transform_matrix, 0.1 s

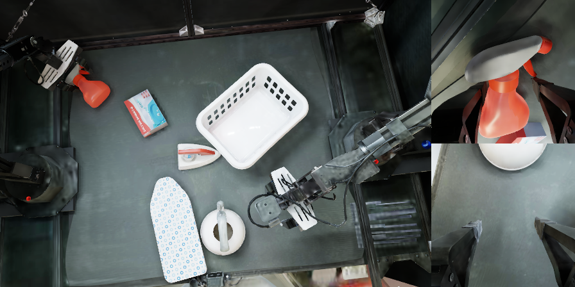R -155 -172 101, -19 36 -91, 93 35 -6, 63. L 299 347 24, -2 -25 -97, 75 -64 16, 57. Camera -194 -23 1018, 24 -2 -97, -11 -99 -1
right matrix: -0.298 0.934 -0.194 -0.155 0.866 0.351 0.356 -0.172 0.401 -0.062 -0.914 0.101; gripper: 0.063
left matrix: 0.662 0.749 -0.016 0.299 0.723 -0.644 -0.252 0.347 -0.199 0.155 -0.968 0.024; gripper: 0.057

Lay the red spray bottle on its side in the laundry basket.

right matrix: -0.299 0.934 -0.195 -0.155 0.865 0.352 0.357 -0.172 0.402 -0.062 -0.913 0.101
left matrix: 0.664 0.747 -0.037 0.290 0.719 -0.651 -0.243 0.345 -0.206 0.135 -0.969 0.019
